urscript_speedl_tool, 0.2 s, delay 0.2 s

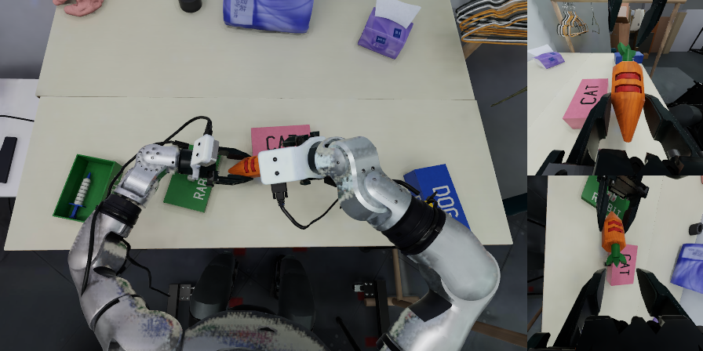R 61 495 174, -34 89 31, -15 -38 91, 43. L -15 558 174, 98 21 -4, -3 -4 -100, 40. Camera 691, 3 96 27, 100 -3 0

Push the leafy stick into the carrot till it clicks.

speedl(in_tool([-0.051, -0.024, -0.035, -0.14, 0.03, 0.32]), a=5) # right
rq_move(122) # right
speedl(in_tool([-0.030, 0.007, -0.108, 0.31, -0.14, -0.26]), a=5) # left
rq_move(255) # left
